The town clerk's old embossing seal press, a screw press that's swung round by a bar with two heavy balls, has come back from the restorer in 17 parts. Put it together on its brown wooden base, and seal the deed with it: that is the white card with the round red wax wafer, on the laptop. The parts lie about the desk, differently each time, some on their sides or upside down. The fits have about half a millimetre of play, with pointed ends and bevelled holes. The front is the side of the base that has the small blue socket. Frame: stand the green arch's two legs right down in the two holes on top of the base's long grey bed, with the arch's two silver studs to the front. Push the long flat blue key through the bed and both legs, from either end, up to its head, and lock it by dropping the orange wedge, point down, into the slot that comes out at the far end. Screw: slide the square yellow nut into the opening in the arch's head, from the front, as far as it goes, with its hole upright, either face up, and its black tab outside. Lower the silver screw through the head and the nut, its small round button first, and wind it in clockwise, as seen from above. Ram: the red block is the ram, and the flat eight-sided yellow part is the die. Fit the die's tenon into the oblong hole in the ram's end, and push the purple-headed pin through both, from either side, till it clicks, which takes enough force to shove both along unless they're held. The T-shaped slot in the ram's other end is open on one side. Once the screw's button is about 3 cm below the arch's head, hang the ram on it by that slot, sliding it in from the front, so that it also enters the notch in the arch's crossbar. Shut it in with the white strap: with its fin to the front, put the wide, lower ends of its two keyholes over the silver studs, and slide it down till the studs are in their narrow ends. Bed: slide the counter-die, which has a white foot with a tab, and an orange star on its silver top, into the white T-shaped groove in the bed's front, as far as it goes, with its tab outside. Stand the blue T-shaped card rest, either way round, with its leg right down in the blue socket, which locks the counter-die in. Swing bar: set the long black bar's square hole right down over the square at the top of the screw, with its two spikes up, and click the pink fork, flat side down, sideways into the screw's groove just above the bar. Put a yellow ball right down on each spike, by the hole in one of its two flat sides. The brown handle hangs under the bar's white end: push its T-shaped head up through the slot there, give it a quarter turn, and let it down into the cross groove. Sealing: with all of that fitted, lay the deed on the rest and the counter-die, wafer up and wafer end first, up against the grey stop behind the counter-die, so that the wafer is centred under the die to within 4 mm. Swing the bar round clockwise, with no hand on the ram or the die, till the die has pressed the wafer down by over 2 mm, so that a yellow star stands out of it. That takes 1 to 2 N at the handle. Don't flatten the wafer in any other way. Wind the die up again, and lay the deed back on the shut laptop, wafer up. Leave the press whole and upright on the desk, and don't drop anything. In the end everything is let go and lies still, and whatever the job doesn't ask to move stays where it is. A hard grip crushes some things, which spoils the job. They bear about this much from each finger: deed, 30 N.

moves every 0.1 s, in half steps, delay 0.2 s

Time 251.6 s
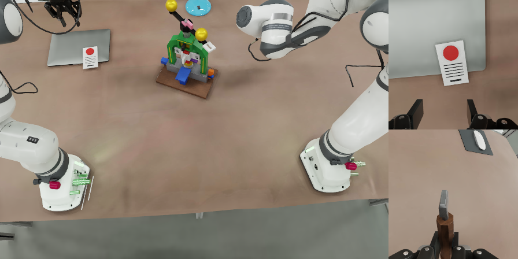C565 R591726462564568536577441476018e606602366 L360714471501598483600498499057e365609370

R383478456533458519490
R386478453530458520490
R387480449525456524490
R386482446519454527490
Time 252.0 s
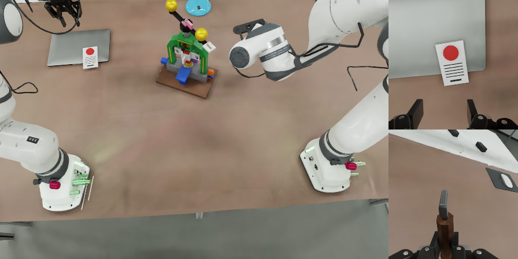C565 R561720451537557573589456488018e607599354 L360714471501598483600498499057e365609370

R389484441512452528490
R391484437509450528490
R390488430503450527490
R393492429497450526490
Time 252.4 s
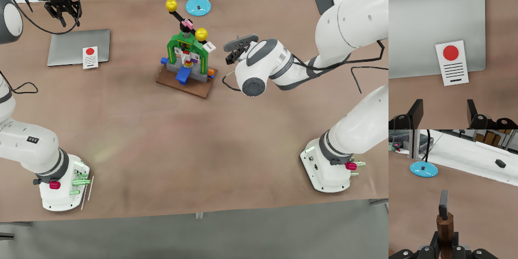C565 R536717439498551586595475517018e610597346 L360714471501598483600498499057e365609370

R402488434492456521490
R409484441491460520490
R431478460492470514490
R448474475495478509490
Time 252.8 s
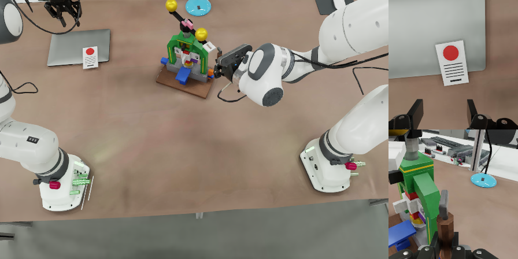C565 R514715423461550577587492549018e611596343 L360714471501598483600498499057e365609370

R473478494498490503490
R485480498
R496490502
R497496501
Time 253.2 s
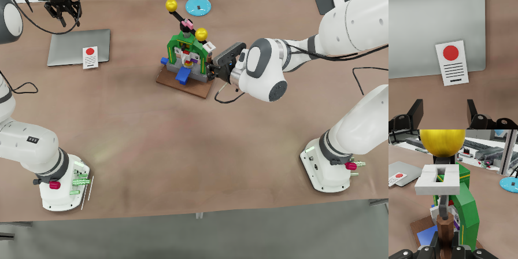C565 R505710418448550569580499561018e612596343 L360714471501598483600498499057e365609370

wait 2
R497494501
R497490501
R497486501
R500484500501498498490
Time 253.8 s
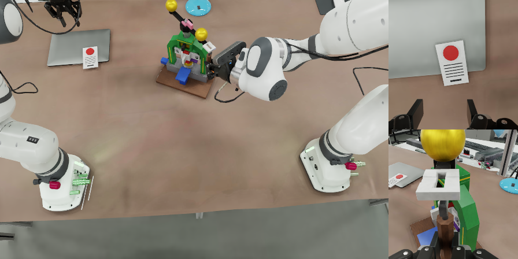C565 R505709418448550569580499561018e612596342 L360714471501598483600498499057e365609370

R500488500
R501486503
R499486502
R499486502
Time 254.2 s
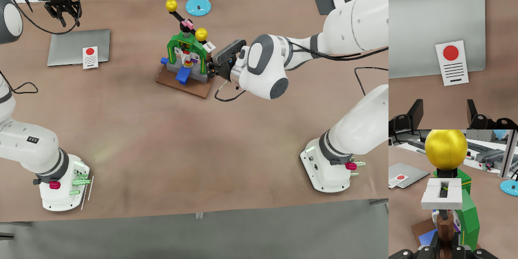C565 R505707418448550569579498561018e613596341 L360714471501598483600498499057e365609370

R499486502
R501486503
R501488503
R502488501
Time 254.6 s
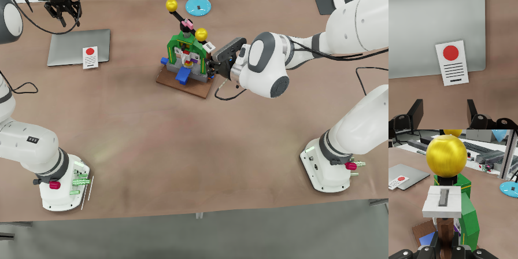C565 R505705418448550569579498561018e615596340 L360714471501598483600498499057e365609370

R500486500
R501486503
R501486503
R501486503
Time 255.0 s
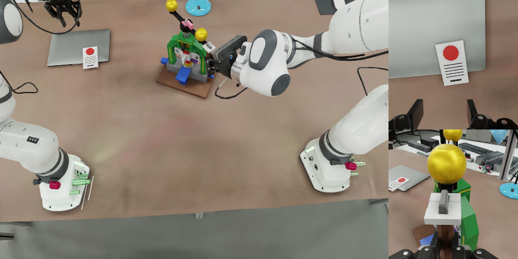C565 R505703418448550569579498561018e616596339 L360714471501598483600498499057e365609370

R499486502
R500490500
R501492503
R501494503
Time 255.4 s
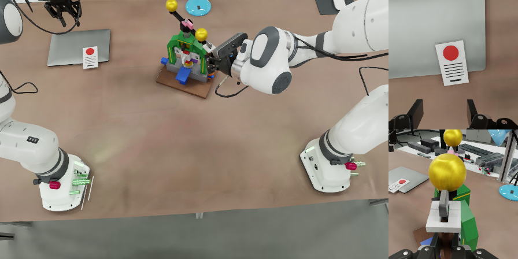C565 R505700418448550569579498561018e617596337 L360714471501598483600498499057e365609370

R501494503
hold
hold
hold
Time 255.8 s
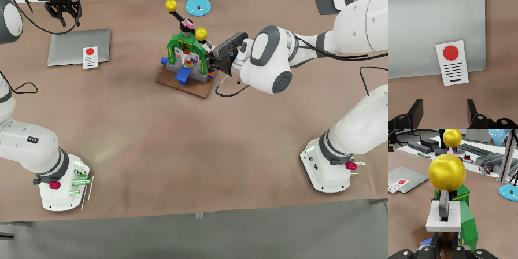C565 R505699418448550569579498561018e617596337 L360714471501598483600498499057e365609370

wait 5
R500500500500516500490
R500498500498530499490
R500500496500552496490
R502500497499564497490
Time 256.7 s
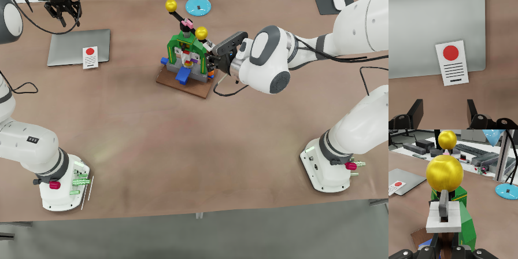C565 R505699419450550571581499558018e617596337 L360714471501598483600498499057e365609370

R499502497500572496490
R496500495499570495490
R496500502499568497490
R496500502501570498490
